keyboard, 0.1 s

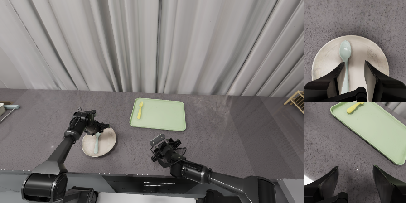R 67 687 332, -18 68 71, 83 -27 48, 62. L -293 703 417, -3 95 30, 99 -2 17, 34. Camera 787, 1 73 68, 100 -2 0

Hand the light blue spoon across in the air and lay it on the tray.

R> a7 q1 x1 L> a4 f1 s4
